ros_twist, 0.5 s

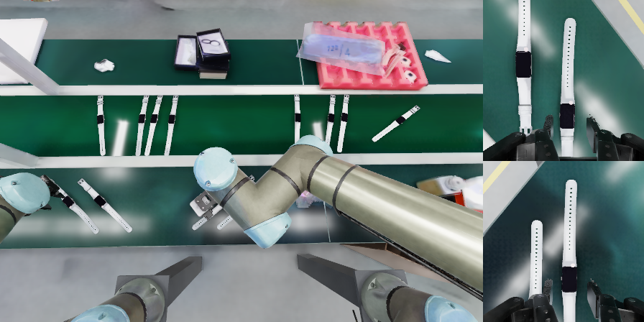R 310 109 73, 0 0 -100, 77 64 0, 43. L 307 653 74, -1 0 -100, -76 65 0, 41. Camera 212 73 712, 32 -2 -95, -2 -100 1

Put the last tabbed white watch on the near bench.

right_twist: {linear: {x: 0.001, y: 0.000, z: 0.066}, angular: {x: 0.00, y: 0.00, z: 0.00}}
right_gripper: {position: 0.042}
left_twist: {linear: {x: 0.001, y: -0.001, z: 0.067}, angular: {x: 0.00, y: 0.00, z: 0.00}}
left_gripper: {position: 0.042}
